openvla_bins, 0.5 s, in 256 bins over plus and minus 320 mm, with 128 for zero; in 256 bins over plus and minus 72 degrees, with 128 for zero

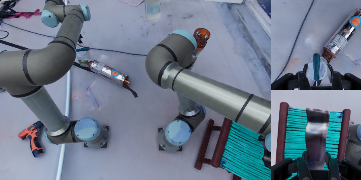R 488 188 546, 1 45 89, -90 -38 20, 46. L -373 -344 1009, 17 44 88, 18 87 -46, 46. Camera 979, 0 -47 -88

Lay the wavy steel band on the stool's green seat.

133 135 128 128 129 130 16 128 128 128 128 128 128 133
